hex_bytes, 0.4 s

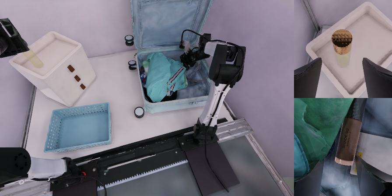R 243 657 670, -57 72 41, 58 0 81, 49. L -496 323 439, -39 29 88, 92 2 40, 62. Camera 720, 0 85 53, 100 0 0

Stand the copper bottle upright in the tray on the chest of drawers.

82D82F8797B97F885E6B281780B7FC80480E80941F
